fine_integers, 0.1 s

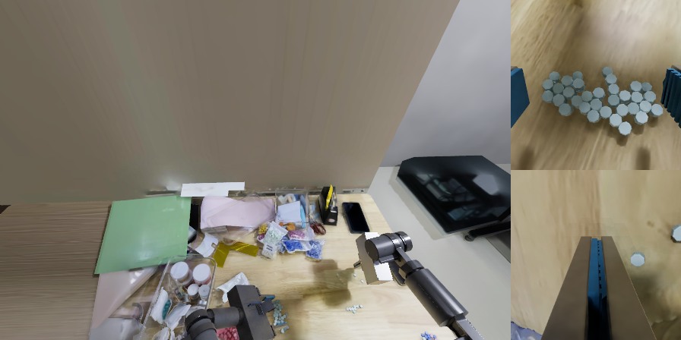R 436 -381 35, 24 0 -97, -97 0 -24, 0. L 284 -65 53, 26 -66 -70, -93 -37 0, 74. Base. Camera 55 0 843, 75 0 -66, 0 -100 0
43608,-38095,3484,-20897,20924,-2608,0,28435,-6493,5289,21216,-14317,8828,7400,0,0,0

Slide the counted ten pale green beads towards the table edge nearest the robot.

43524,-38009,3088,-21441,20363,-2460,0,28436,-6492,5289,21221,-14325,8817,7400,-7,0,-1
